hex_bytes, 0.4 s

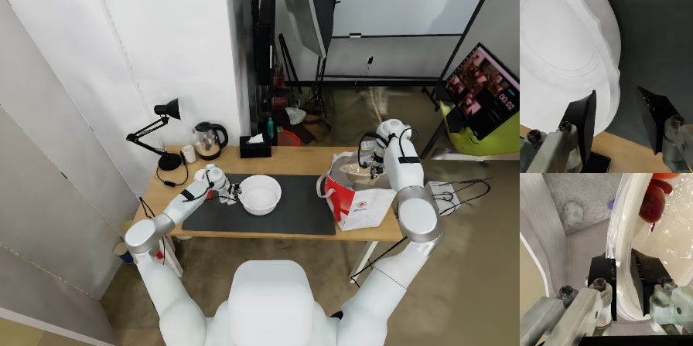R 486 865 739, 13 98 16, 7 -16 98, 10. L -140 1057 796, 23 90 38, -93 31 -17, 32. Camera 1161, -2 75 67, 100 2 0

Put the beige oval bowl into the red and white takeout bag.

8FF79FC3B8D06F786FFFF80C90C6629BA82946E83A
